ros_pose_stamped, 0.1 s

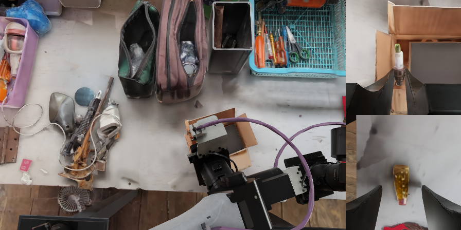R 169 -325 19, -6 19 -98, 97 25 -1, 57. L 212 -39 109, 63 26 -73, 36 -93 -2, 16. Camera 190 20 692, 19 3 -98, 4 -100 -2
right_pose: {position: {x: 0.1689, y: -0.3250, z: 0.0187}, orientation: {x: -0.609, y: -0.786, z: -0.058, w: 0.085}}
right_gripper: {position: 0.0571}
left_pose: {position: {x: 0.2117, y: -0.0388, z: 0.1087}, orientation: {x: -0.914, y: -0.168, z: -0.361, w: 0.075}}
left_gripper: {position: 0.0156}

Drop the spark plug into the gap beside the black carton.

right_pose: {position: {x: 0.1690, y: -0.3250, z: 0.0189}, orientation: {x: -0.610, y: -0.786, z: -0.058, w: 0.085}}
right_gripper: {position: 0.0553}
left_pose: {position: {x: 0.2112, y: -0.0389, z: 0.1078}, orientation: {x: -0.916, y: -0.170, z: -0.357, w: 0.075}}
left_gripper: {position: 0.0021}
